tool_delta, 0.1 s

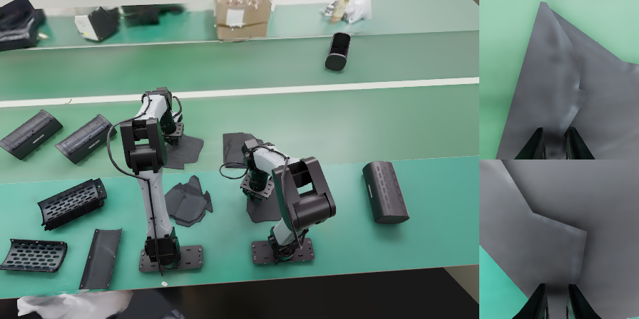R 50 835 343, -7 98 -16, 91 -1 -42, 16. L -274 836 593, 1 100 -1, 100 -1 -4, 17. Camera 854, 0 85 52, 100 0 0

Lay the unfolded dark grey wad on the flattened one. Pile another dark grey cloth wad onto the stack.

R500500500500500500484 L499500499500500500483
